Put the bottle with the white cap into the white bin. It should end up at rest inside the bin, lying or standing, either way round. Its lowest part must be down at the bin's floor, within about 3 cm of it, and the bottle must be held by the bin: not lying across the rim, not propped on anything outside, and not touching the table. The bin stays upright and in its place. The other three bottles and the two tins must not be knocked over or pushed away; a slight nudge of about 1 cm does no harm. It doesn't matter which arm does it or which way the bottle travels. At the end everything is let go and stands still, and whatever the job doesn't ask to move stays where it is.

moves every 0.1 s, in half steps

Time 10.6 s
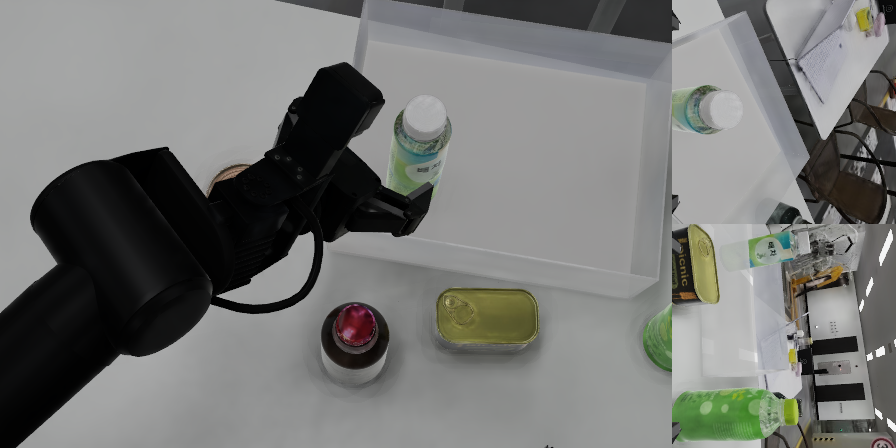C571 R561739282505512599599510494106e542696152 L512713342558558558571500430107e420680254

L491482496
L500504498
hold
hold
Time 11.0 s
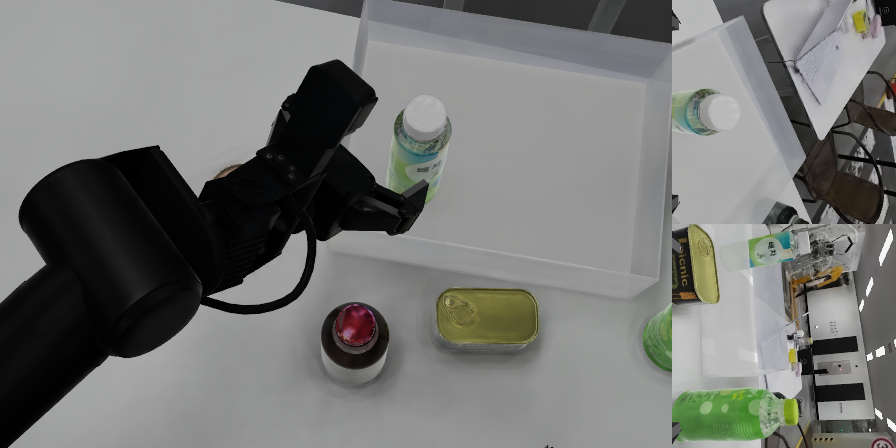C571 R561739282505512599599510494106e542696152 L511710341558557558571500430107e418680254

hold
hold
hold
hold
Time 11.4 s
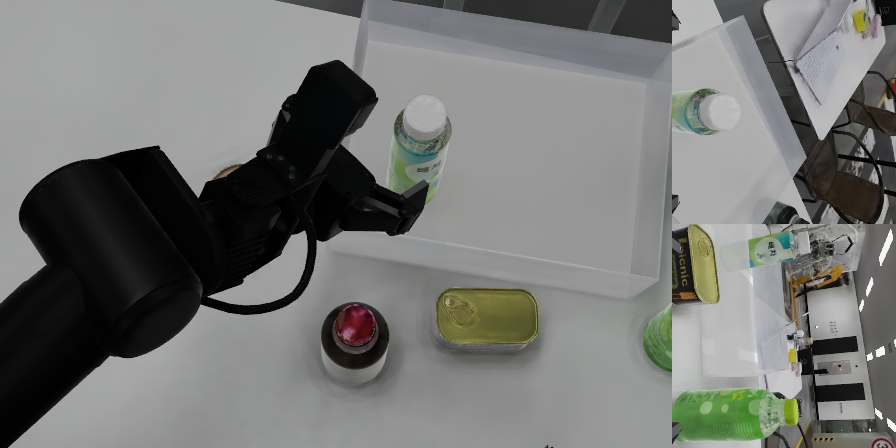C571 R561739282505512599599510494106e542696152 L511710341558557558571500430107e418680254

hold
hold
hold
hold
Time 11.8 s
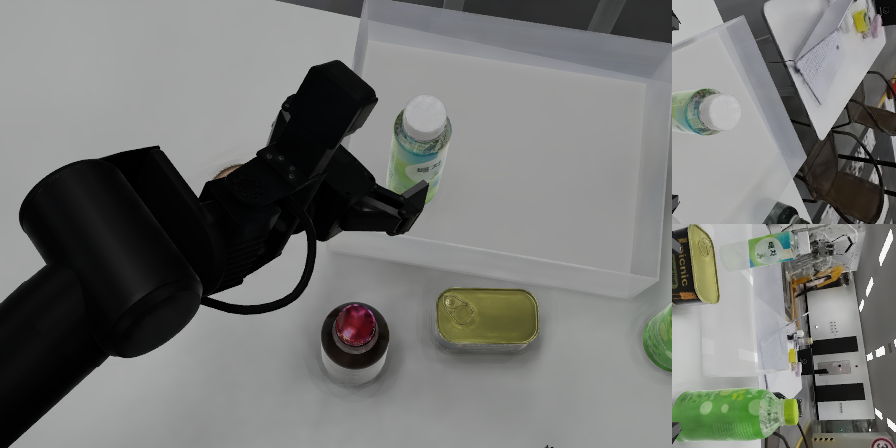C571 R561739282505512599599510494106e542696152 L511711341558557558571500430107e418680254

hold
hold
hold
hold
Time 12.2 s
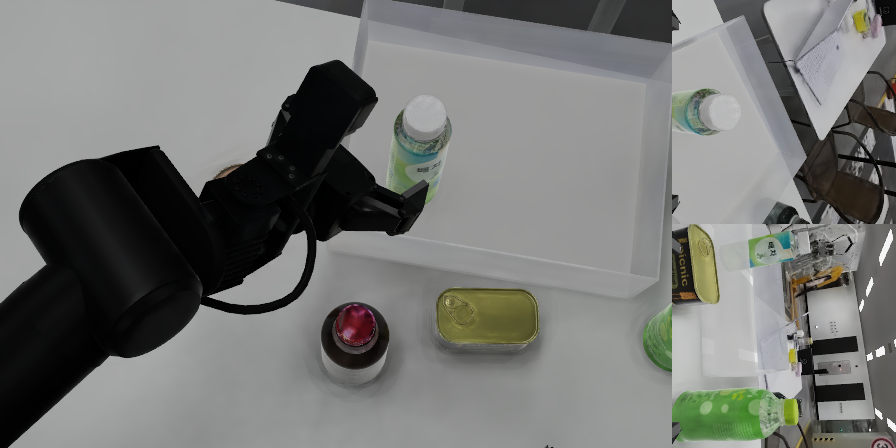C571 R561739282505512599599510494106e542696152 L511711341558557558571500430107e418680254

done
